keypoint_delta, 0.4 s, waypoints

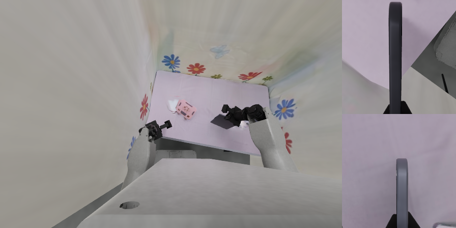R 358 738 209, -29 95 15, 43 -1 90, 6. L -85 757 137, 7 97 24, 41 19 -89, 6. Base. Head 0 72. Camera 970, 1 95 30, 100 -1 0

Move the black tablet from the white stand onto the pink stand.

R354502506504499512504500498 L500500500498499506503501495
